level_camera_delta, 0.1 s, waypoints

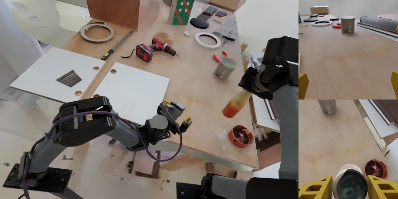R 418 381 398, 42 71 57, 81 -1 -59, 35. L 204 575 400, 68 3 73, 74 -2 -68, 92. Camera 706, 10 78 62, 99 -13 0

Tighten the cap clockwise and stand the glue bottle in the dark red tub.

R527501486499500503485 L500504500499500501501
